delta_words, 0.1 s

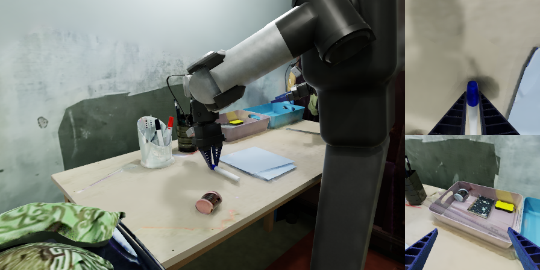R 313 262 1269, -87 32 37, 40 3 92, 103. L 31 418 921, 10 98 -14, 81 0 59, 19. Camera 435, 0 32 95, 100 1 0

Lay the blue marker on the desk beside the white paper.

L left 1 up 18 tipaway 1 tipleft 1 open 12
